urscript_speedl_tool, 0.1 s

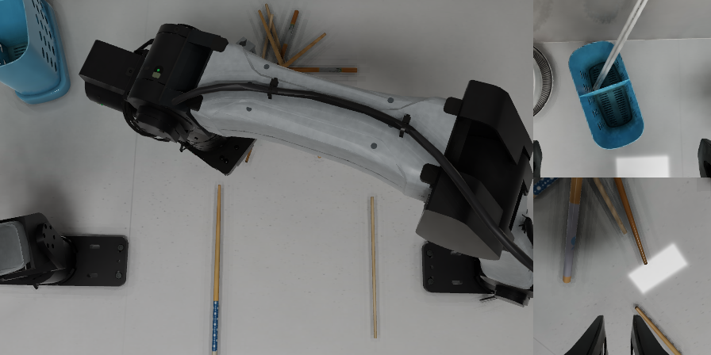R -64 620 159, 6 100 6, 79 -1 -61, 18. L -341 417 286, 3 89 45, 100 -1 -4, 98. Camera 712, -1 98 18, 100 1 0

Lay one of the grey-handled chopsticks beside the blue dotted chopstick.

speedl(in_tool([0.071, -0.026, 0.013, -0.07, 0.08, 0.34]), a=5) # right
rq_move(207) # right
speedl(in_tool([0.000, 0.000, 0.000, 0.00, 0.00, 0.00]), a=5) # left
rq_move(0) # left
